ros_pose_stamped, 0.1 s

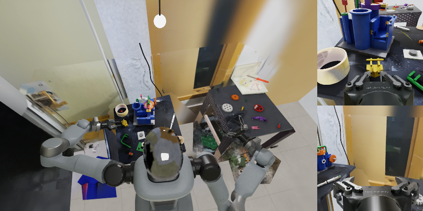R 305 -469 218, 90 35 -24, 37 -93 4, 102. L 460 288 31, 27 -82 -51, -95 -32 1, 24. Camera -173 16 1247, 54 -3 -84, -8 -100 -2
right_pose: {position: {x: 0.3046, y: -0.4689, z: 0.2183}, orientation: {x: -0.770, y: -0.162, z: -0.609, w: 0.101}}
right_gripper: {position: 0.1018}
left_pose: {position: {x: 0.4601, y: 0.2882, z: 0.0315}, orientation: {x: 0.707, y: -0.507, z: 0.398, w: 0.291}}
left_gripper: {position: 0.0235}

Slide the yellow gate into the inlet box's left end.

left_pose: {position: {x: 0.4602, y: 0.2880, z: 0.0594}, orientation: {x: 0.706, y: -0.507, z: 0.398, w: 0.292}}
left_gripper: {position: 0.0074}
